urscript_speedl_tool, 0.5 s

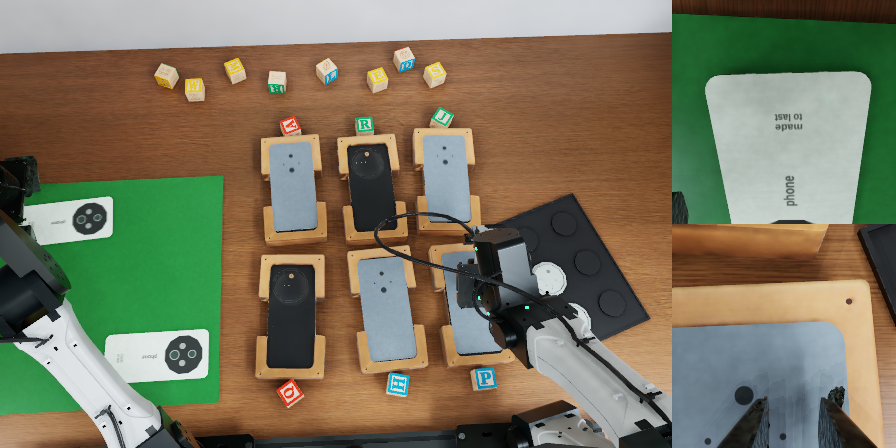R 235 867 262, 4 83 55, 100 -6 2, 16. L -504 869 356, 2 100 -1, -12 2 99, 91. Camera 916, 0 93 36, 100 0 0

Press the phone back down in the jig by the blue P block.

speedl(in_tool([-0.001, 0.001, 0.000, -0.01, 0.00, 0.00]), a=5) # right
rq_move(215) # right
speedl(in_tool([0.000, 0.000, 0.000, 0.00, 0.00, 0.00]), a=5) # left
rq_move(26) # left
